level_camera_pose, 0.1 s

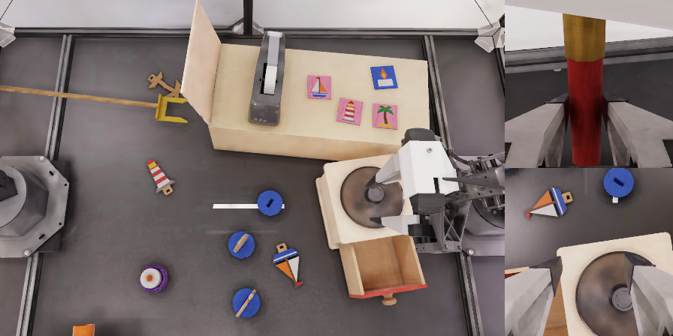R 194 544 121, -57 82 0, -1 -1 100, 44. L -581 710 401, -3 100 -1, 8 1 100, 22. Camera 795, 1 95 30, 100 -1 0
R549636280443582500499499600044 L355677350497600499508501600022

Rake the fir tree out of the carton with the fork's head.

L366678348497600500510501600000
